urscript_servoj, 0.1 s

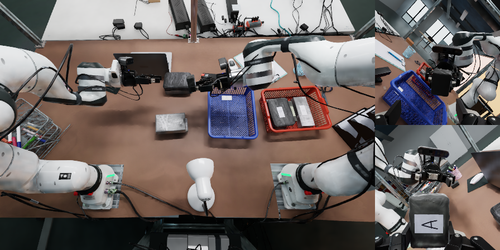R joints 11 17 28 -125 106 127 -104, 410 20 267, -5 98 -20, 77 -9 -63, 54. L joints 1 7 -12 -139 -96 102 100, 445 176 282, 1 -100 -9, -68 -7 73, 82. Camera -11 34 933, 32 2 -95, 0 -100 -2
servoj([0.1953, 0.2940, 0.4869, -2.1738, 1.8446, 2.2172, -1.8220]) # right
rq_move(101) # right
servoj([0.0190, 0.1253, -0.2161, -2.4271, -1.6789, 1.7755, 1.7451]) # left
rq_move(21) # left

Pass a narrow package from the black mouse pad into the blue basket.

servoj([0.1990, 0.2236, 0.4721, -2.1997, 1.6883, 2.2728, -1.7072]) # right
rq_move(216) # right
servoj([0.0475, 0.0511, -0.1831, -2.4653, -1.6045, 1.8075, 1.6793]) # left
rq_move(20) # left
